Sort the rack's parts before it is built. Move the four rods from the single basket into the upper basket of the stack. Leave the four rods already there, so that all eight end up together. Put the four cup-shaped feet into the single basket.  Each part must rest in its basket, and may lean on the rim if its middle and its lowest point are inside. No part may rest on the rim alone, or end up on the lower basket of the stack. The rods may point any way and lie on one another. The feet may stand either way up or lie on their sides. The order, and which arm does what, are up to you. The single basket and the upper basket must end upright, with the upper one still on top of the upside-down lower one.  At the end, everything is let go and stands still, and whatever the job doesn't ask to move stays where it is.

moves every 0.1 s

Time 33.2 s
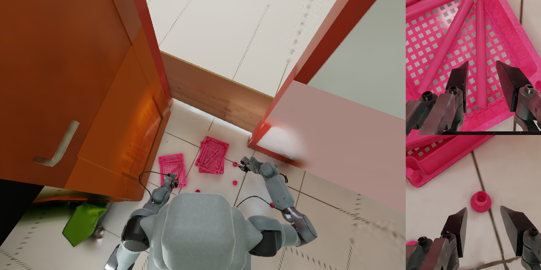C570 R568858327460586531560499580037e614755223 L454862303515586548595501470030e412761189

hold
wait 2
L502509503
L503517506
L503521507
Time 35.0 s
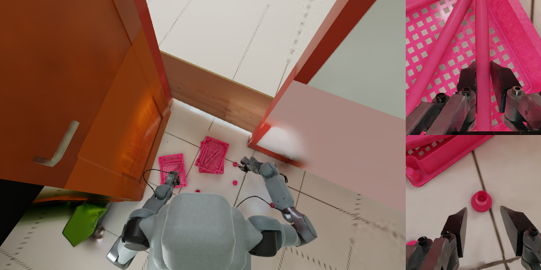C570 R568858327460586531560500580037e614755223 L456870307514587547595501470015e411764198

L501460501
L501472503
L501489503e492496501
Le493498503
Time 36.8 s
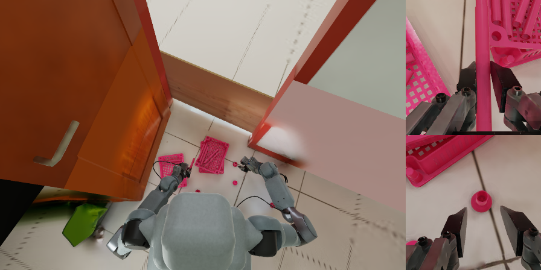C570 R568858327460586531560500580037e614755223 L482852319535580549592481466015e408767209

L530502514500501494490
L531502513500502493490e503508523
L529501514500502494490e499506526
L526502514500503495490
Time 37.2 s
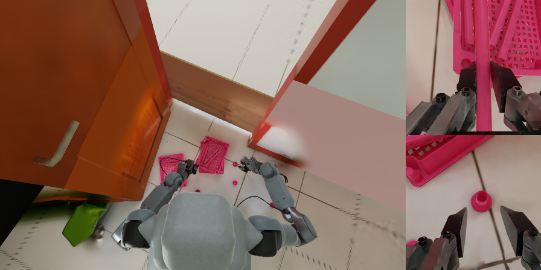C570 R568858327460586531560500580037e614755223 L494852324542577548589473464015e411770216

L530502514499503495490
L529503514499504496490
L530501514499505499490e505506533
L527502514498505502490e505504537
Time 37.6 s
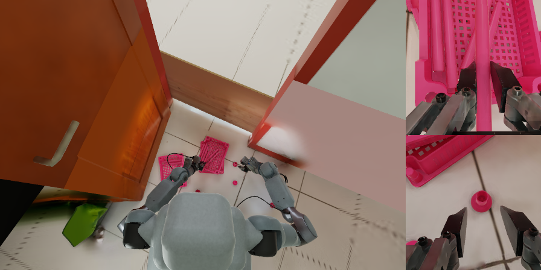C570 R568858327460586531560500580037e614755223 L508852330549575544585468459015e416774228

L529501514499506504490
L530502514499505505490
L530501514499504506490
L529501515500503506490e516502537
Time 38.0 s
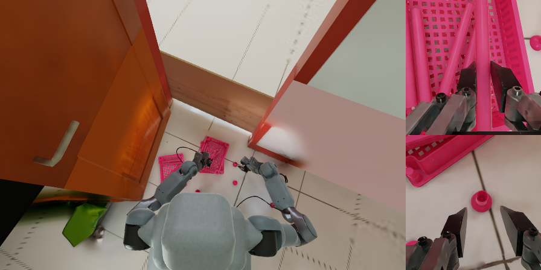C570 R568858327460586531560500580037e614755223 L520852335546579540585473454015e424777240

L529503515500503506490e515499539
L528505515500504507490
L524512511499503506490
L516520508499502506490
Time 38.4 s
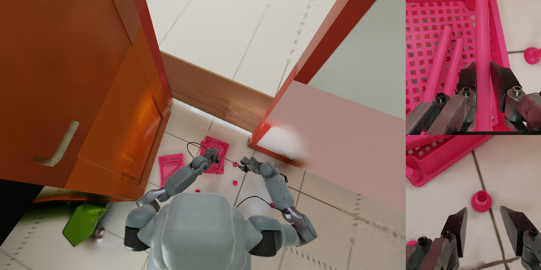C570 R568858327460586531560500580037e614755223 L532854340541583538585480451015e433776252

L505525503499502507490e507494527
L501523501500502507490e501492527
L497517502501502505490
L499513500
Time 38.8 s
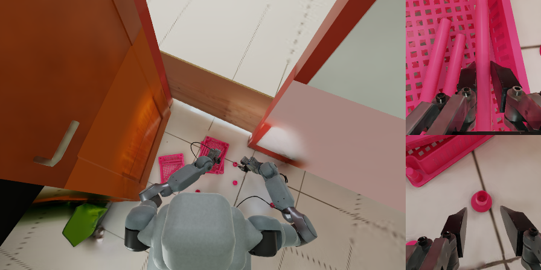C570 R568858327460586531560500580037e614755223 L533862341536585538585486449015e435775259

L500507499499500500514
L499502500500500501509e492493516
L500492500500500500506e487491518
L498483502
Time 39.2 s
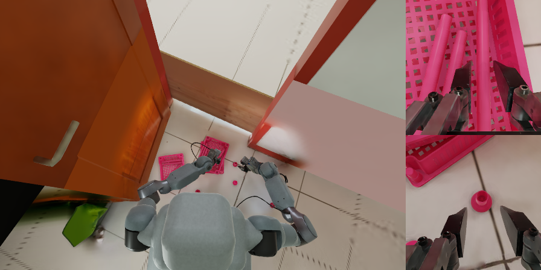C570 R568858327460586531560500580037e614755223 L532861340536586537585486449023e432772264

L501467501
L503455500e487493508
L501451498e482491511
L498453494
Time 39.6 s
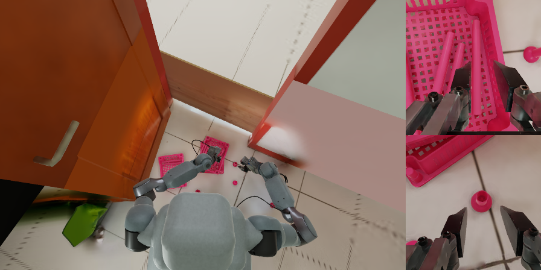C570 R568858327460586531560500580037e614755223 L531845340535586537585486450023e427770267

L500473494
L503490498e495496506
Le498497505
hold
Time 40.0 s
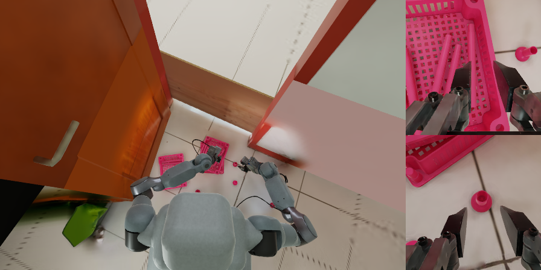C570 R568858327460586531560500580037e614755223 L531841338536586537585486449023e424768268

hold
hold
L498500500e500501498
L494501502501499499500e497503492
L488504504502497496500e493505482
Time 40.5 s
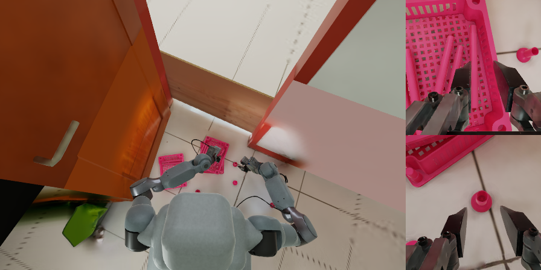C570 R568858327460586531560500580037e614755223 L530841339537584539585485449023e423769265

L481507505502496495500e489507473
L472510505503496495500e487508466
L464510505504496495500e484507460
L453514501505497497500e482504455
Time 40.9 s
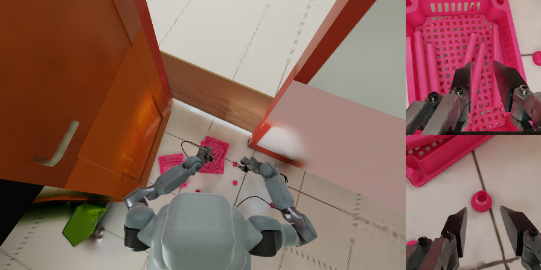C570 R568858327460586531560500580037e614755223 L518844342541579545586483452023e417772252

L445516497505498499500e481502451
L438518490505499501500e480498449
L433519484505501504500e480494448
L429520476504503506500e480490449
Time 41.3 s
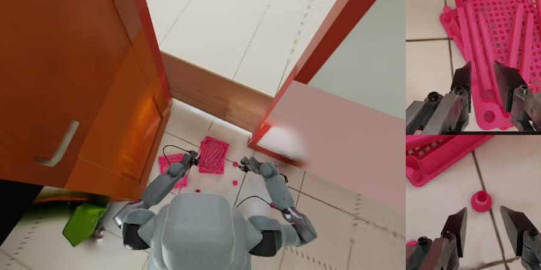C570 R568858327460586531560500580037e614755223 L496850340540576551586488450023e409771234

L429520470502505508500e480486451
L428520465501507510500e482484455
L433517462500508510500e483482459
L437516460498509511500e485481465
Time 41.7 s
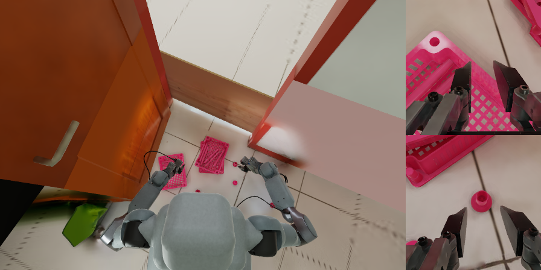C570 R568858327460586531560500580037e614755223 L464859325535580548579503438023e400764215

L445513463497508510500e487483471
L454509468497507508500e490485477
L465506475497505507500e492488484
L478503485498503504500e495493491
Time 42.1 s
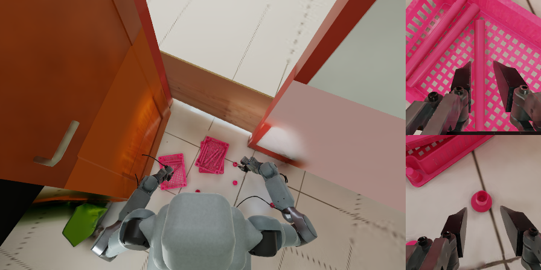C570 R568858327460586531560500580037e614755223 L447862314530586542572509431023e395758207

L492501494e499497496
L497501499
hold
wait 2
L501509502500499501506
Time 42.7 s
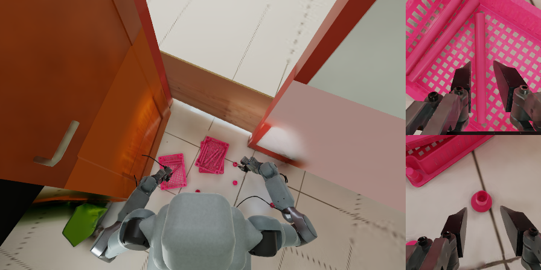C570 R568858327460586531560500580037e614755223 L446863314529586542571509430024e396758206

L502516505500499501506
L505520505
L503521505
L504518505
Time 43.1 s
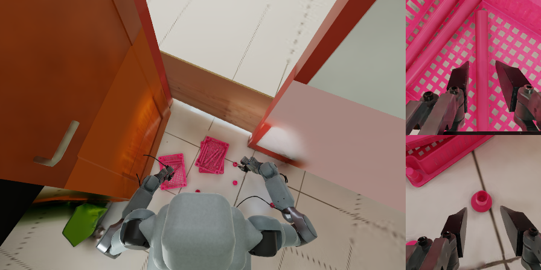C570 R568858327460586531560500580037e614755223 L448870316529586542572510431028e399762209

L503515505
L502510504
L501507502
L501504501500500500478
